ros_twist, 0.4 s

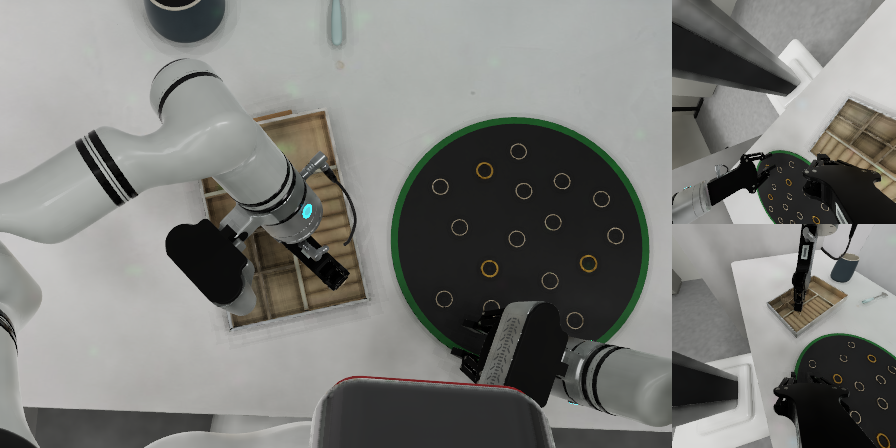R 171 -82 49, 18 47 -87, 95 -31 3, 25. L 220 66 77, -20 -41 -89, 57 69 -45, 1. Camera 76 50 1067, 20 2 -98, 10 -99 0

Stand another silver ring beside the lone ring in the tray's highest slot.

right_twist: {linear: {x: 0.034, y: -0.122, z: -0.011}, angular: {x: -0.35, y: 0.11, z: -0.02}}
right_gripper: {position: 0.024}
left_twist: {linear: {x: 0.092, y: 0.028, z: 0.015}, angular: {x: 0.30, y: -0.32, z: -0.38}}
left_gripper: {position: 0.000}
